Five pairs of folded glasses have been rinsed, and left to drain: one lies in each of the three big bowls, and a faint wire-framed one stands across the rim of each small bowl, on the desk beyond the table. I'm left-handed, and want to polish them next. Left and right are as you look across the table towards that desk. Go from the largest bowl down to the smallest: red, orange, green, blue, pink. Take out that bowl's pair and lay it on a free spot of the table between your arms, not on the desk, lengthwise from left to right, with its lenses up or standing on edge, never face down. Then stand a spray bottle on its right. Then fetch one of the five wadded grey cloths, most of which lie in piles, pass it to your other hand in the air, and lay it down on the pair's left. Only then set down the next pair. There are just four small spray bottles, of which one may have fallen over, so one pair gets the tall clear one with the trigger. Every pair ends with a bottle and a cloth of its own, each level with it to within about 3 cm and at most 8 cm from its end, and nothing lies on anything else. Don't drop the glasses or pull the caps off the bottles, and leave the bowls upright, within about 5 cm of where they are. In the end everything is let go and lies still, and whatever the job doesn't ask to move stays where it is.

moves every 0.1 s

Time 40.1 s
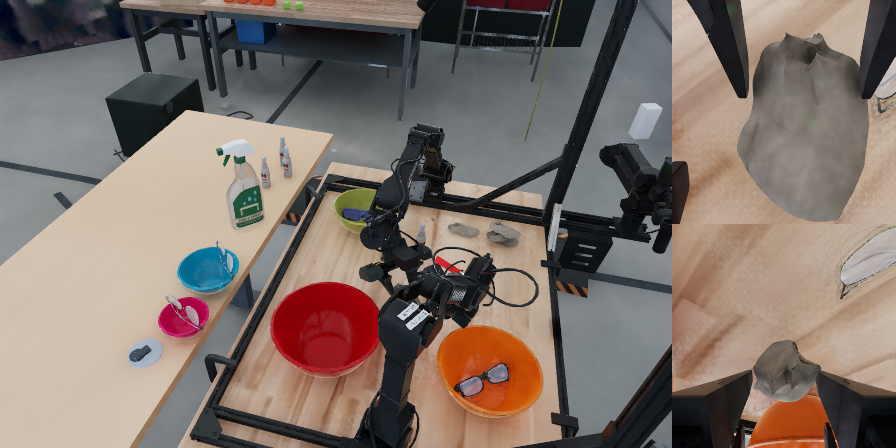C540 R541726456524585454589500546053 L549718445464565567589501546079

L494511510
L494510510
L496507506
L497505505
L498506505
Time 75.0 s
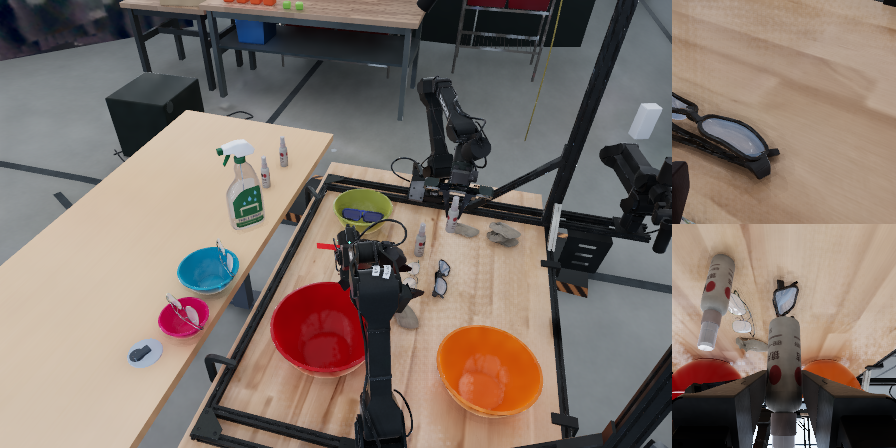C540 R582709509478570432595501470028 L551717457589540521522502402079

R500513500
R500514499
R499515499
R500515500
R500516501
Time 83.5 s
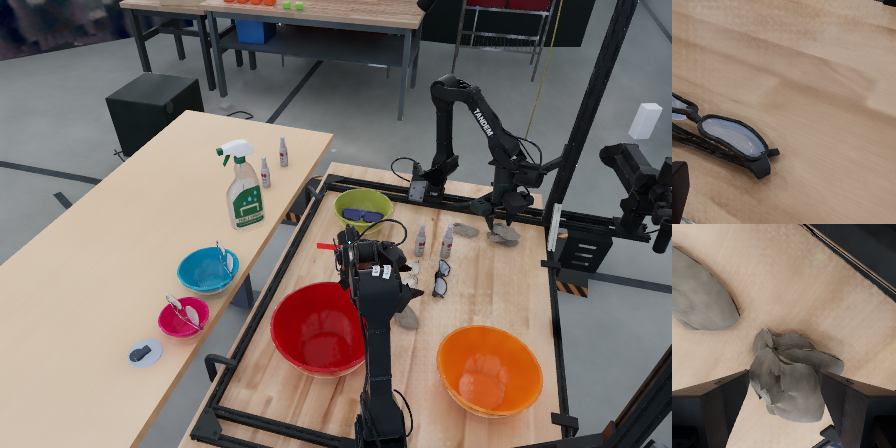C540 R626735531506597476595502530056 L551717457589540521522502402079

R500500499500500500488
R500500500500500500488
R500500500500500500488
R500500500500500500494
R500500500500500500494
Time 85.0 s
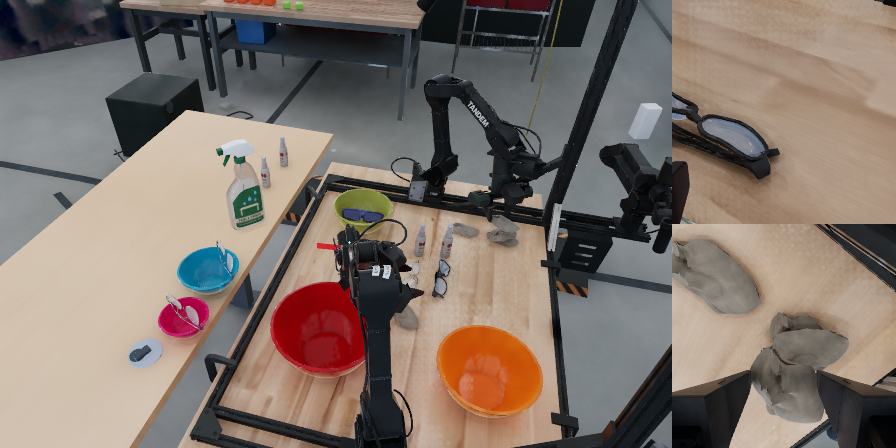C540 R622725530506597476595502530053 L551717457589540521522502402079

R495486498
R496491498
R499496499
hold
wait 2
R500498497500502500500
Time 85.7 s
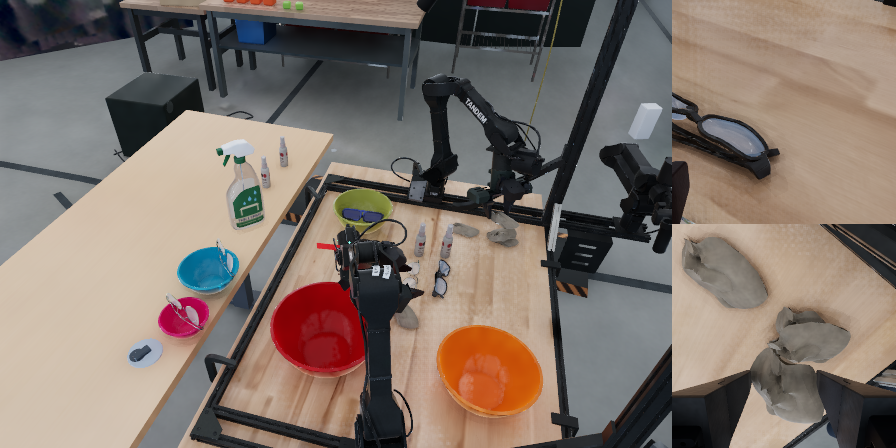C540 R621722529506597476595502530053 L551717457589540521522502402079

R500495487500508500500
R497493475501516500500
R493490461501525500500
R487489450501531500500
R480489441501537499500
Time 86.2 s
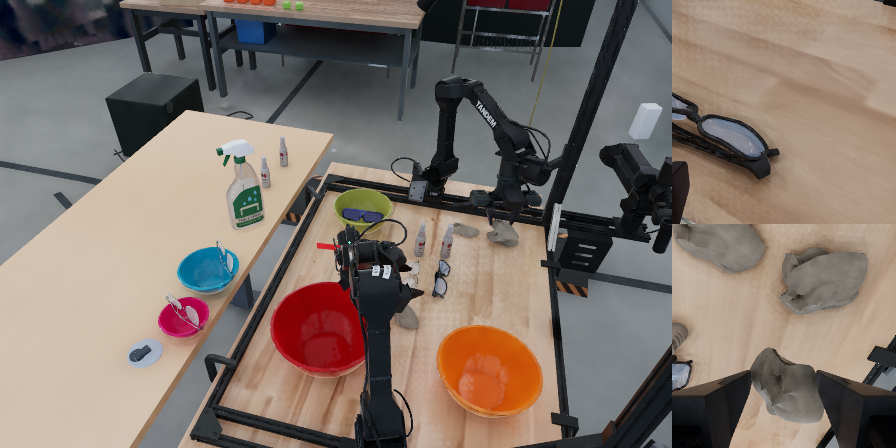C540 R618718512497597477600501492053 L551717457589540521522502402079

R472492435501540499500
R462496433500543500500
R453501434500544500500
R445505438500544500500
R439509445499542500500
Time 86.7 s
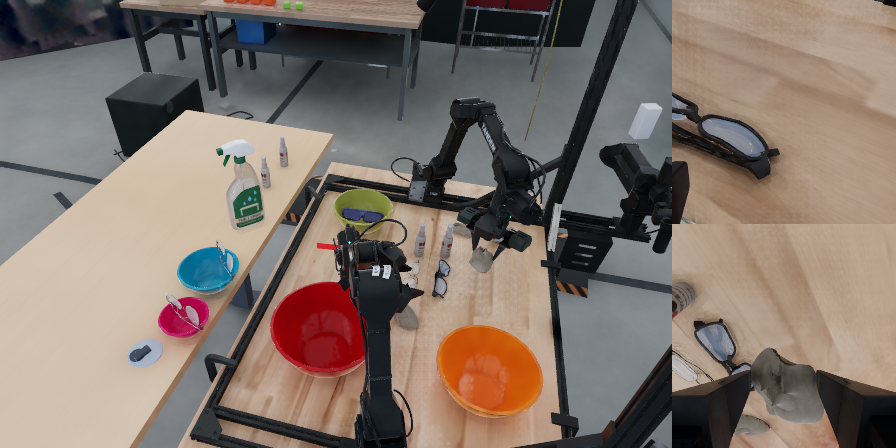C540 R596718480482597485568502427053 L551717457589540521522502402079

R438512454499539500500
R441514464499534501500
R448513474499528501500
R460511483499521501500
R475507491500513500500
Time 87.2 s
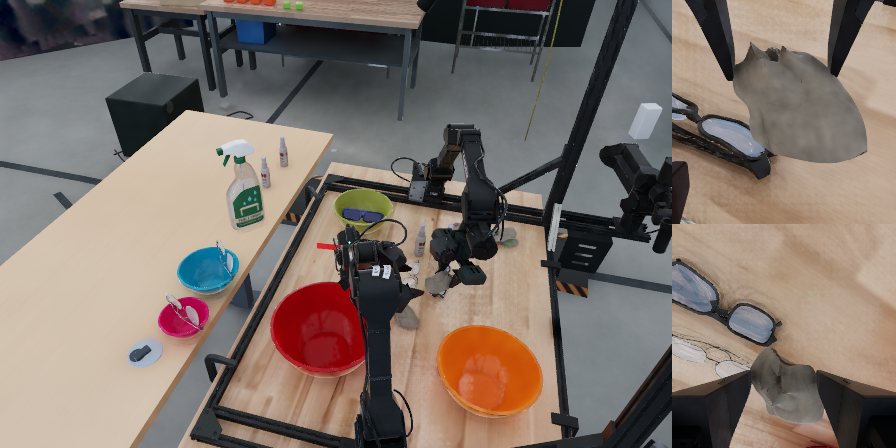C540 R571725465475597495525501403053 L551717457589540521522502402079

R490503496500505500500
R499501499
hold
hold
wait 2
L506503501
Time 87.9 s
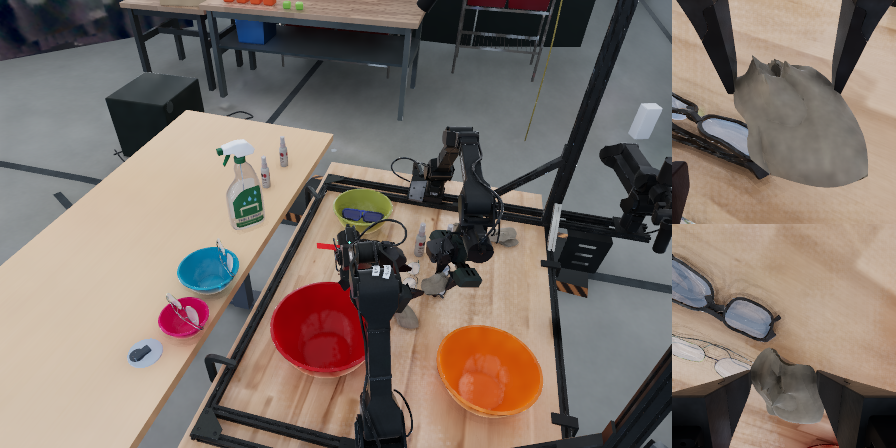C540 R570725465475597495523501403053 L551717457589540521522502402079

L510505503
L514507503
L513507503
L513507504
L513507503
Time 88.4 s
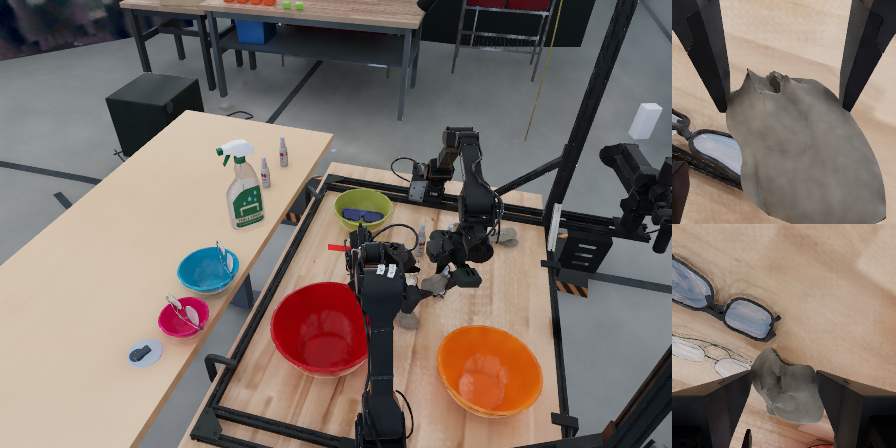C540 R570725465475597495523501403053 L557719458589540521522502402079

L513506503
L513507503
L511506503
L510505502
L507503501
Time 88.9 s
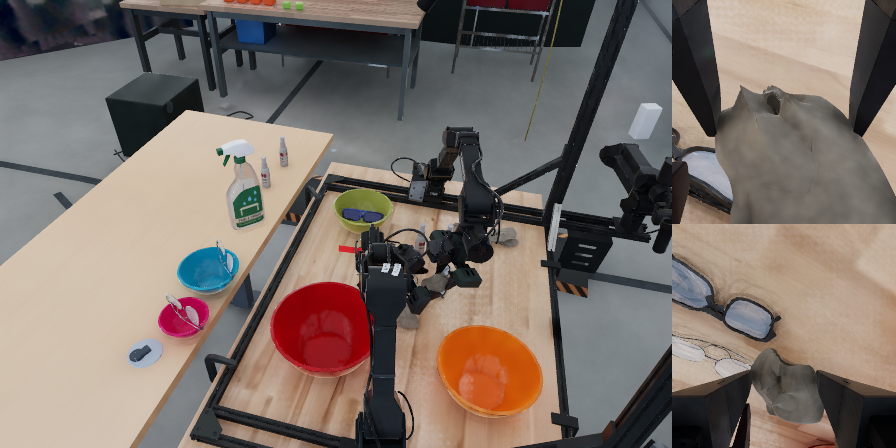C540 R570725465475597496523501403053 L563722460589540521522502402079

L505504501
L503503500500500500494
L501501500500500500494
L500500500500500500488
L500500500500500500488
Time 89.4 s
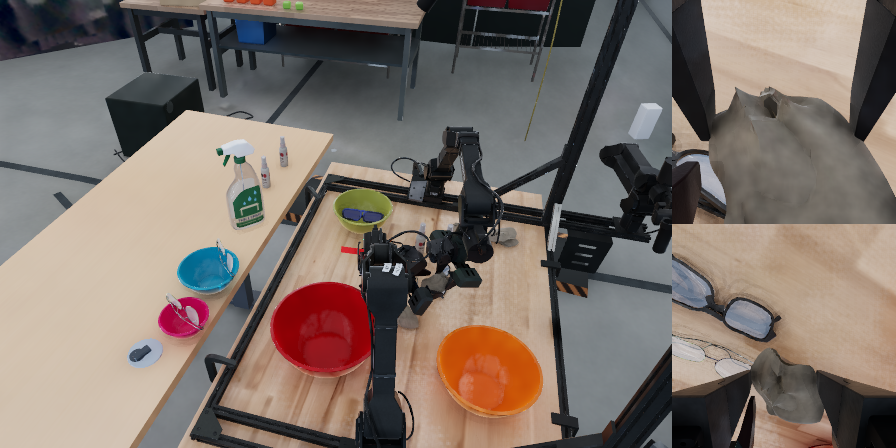C540 R570725465475597495523501403053 L564723460589540521522502402069

L500500500500500500488
L500500500500500500488
L500500500500500500488
L500500500500500500488
L500500500500500500488
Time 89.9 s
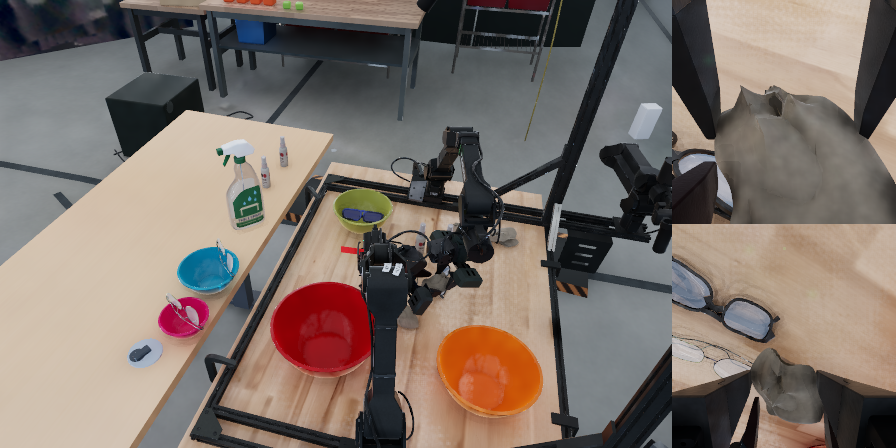C540 R570725464475597495523501403053 L564723460589540521522502402060

L500500500500500500494
L500500500500500500494
R500500500500500500521 L500500500500500500494
R499500500500500500521 L500500500500500500504
R500500500500500500514
